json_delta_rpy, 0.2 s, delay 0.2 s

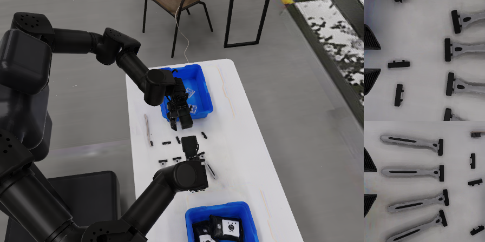R 479 -138 122, 0 38 -92, 100 1 1, 29. L 480 129 86, 1 2 -100, -99 -13 -2, 24. Camera 377 -625 1163, 9 59 -81, 99 -16 0

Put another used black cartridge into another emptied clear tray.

{"left": {"position": {"x": -0.9, "y": -1.9, "z": -5.9}, "rotation": {"roll": 0.0, "pitch": -0.3, "yaw": 0.3}, "grip": 0.24}}
